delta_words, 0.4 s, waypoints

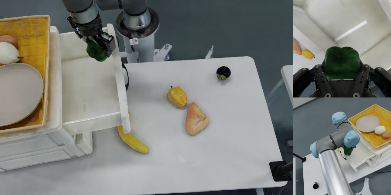R -181 644 514, 4 100 6, -85 0 53, 68. Camera 984, -4 89 46, 100 4 0

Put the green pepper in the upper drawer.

R left 53 down 113 away 34 tipnear 3 cw 5 tipleft 2 close 39
